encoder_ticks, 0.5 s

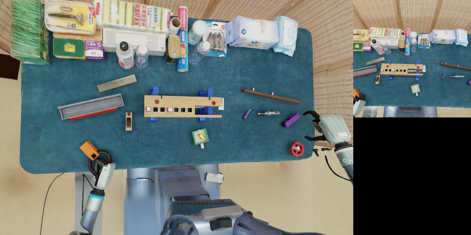R joints -20 -55 75 -111 -11 -1 -86, 345 -423 239, 3 37 -93, 99 12 8, 82, tips -24 79 135, -35 145 142, -40 78 98, -55 78 85, -68 79 71. L joints 3 -105 22 -33 94 101 70, 227 413 32, 65 57 -50, 66 -75 -1, 35, tips -5 96 120, 12 123 147, 17 79 86, 33 80 75, 51 81 70. Camera 352 246 948, 4 -20 -98, -1 -98 20
1825,1428,2907,787,1917,2040,1066,82,-24,79,135,-35,145,142,-40,78,98,-55,78,85,-68,79,71,2088,850,2303,1674,3120,3198,2850,35,-5,96,120,12,123,147,17,79,86,33,80,75,51,81,70

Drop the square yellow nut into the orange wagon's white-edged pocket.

1839,1322,2783,650,1842,2127,983,32,-19,95,119,-36,122,141,-40,78,98,-55,78,85,-68,79,71,1970,1094,2337,1249,3149,3192,2781,0,-5,96,120,12,122,147,17,79,86,33,80,75,51,81,70
